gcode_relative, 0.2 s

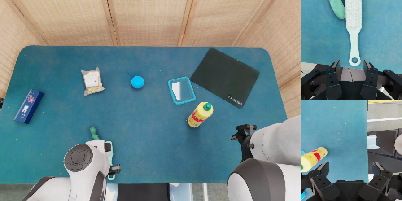R 324 -256 305, -1 2 -100, -100 1 1, 85. L 238 164 59, -12 -2 -99, 22 -98 0, 48. Camera 263 0 860, 35 1 -94, 8 -100 2

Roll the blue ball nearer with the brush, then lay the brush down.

T2 G91 G1 X-0.5 Y0.6 Z0.5 A-0.1 B0.2 C-0.1 S47.8
